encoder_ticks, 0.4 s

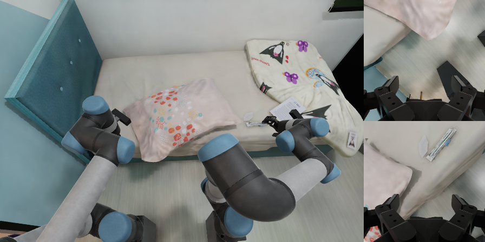R joints -245 -96 123 -118 -56 -18, 420 -503 215, 50 23 -83, -58 -63 -52, 85. L joints -204 -116 117 -90 -90 17, 334 252 302, -1 1 -100, -65 -76 0, 85. Camera -80 -32 1088, 55 -1 -83, -6 -100 -2
-735,961,3443,711,1406,1840,85,-269,731,3376,1022,1029,2244,85

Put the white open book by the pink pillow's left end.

-810,1183,3348,647,1574,1759,85,-269,731,3376,1022,1029,2244,85
